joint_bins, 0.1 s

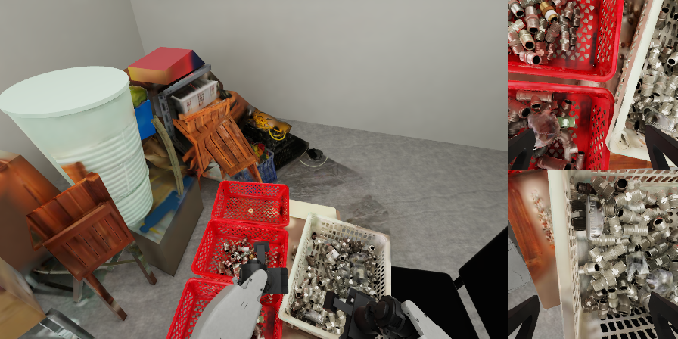R joints 15 -28 14 115 47 -43 66, 395 -195 203, 27 20 -94, 89 -42 17, 89. L joints 4 14 -32 -102 75 55 -59, 496 19 217, 37 -19 -91, -8 -98 17, 89. Torso joints -266. Base. Camera 157 61 968, 75 -1 -66, -1 -100 0

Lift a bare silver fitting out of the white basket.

128 128 128 128 128 128 128 253 128 128 128 128 128 128 128 252 128 132 128 128
